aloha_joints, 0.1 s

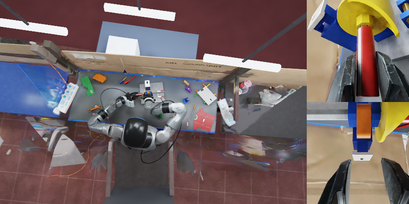R joints -101 -46 93 -38 -46 12 73, 283 -2 144, 68 17 -71, -25 97 0, 32. L joints -9 66 -29 -19 -1 -11 -17, 273 79 72, 56 -75 -35, -68 -19 -71, 19. Camera 55 -72 1270, 15 2 -99, 15 -99 0
[-0.158, 1.146, -0.498, -0.331, -0.010, -0.197, -0.291, 0.23, -1.760, -0.797, 1.625, -0.662, -0.802, 0.209, 1.279, 0.39]

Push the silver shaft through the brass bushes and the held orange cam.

[-0.172, 1.131, -0.509, -0.344, 0.003, -0.171, -0.291, 0.00, -1.760, -0.797, 1.625, -0.662, -0.802, 0.209, 1.279, 0.40]
